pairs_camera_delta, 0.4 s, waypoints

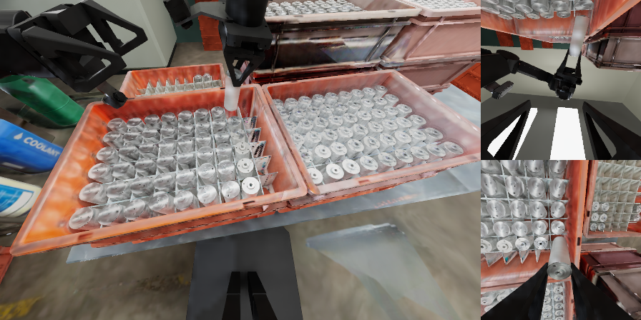R -9 -176 278, -17 39 91, -18 -92 36, 34. L -168 -170 200, 100 1 0, 1 -87 49, 82. Base. Camera 444, 0 -50 -87

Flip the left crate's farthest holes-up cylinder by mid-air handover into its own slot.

R: position x=-1 y=+4 z=+6 rotation rx=+0.1 ry=-0.3 rz=+0.0 grip=-16 | L: position x=+0 y=+0 z=+0 rotation rx=-0.1 ry=+0.0 rz=+0.0 grip=+1 | base forward=+0 left=+0 turn_left=+0.0
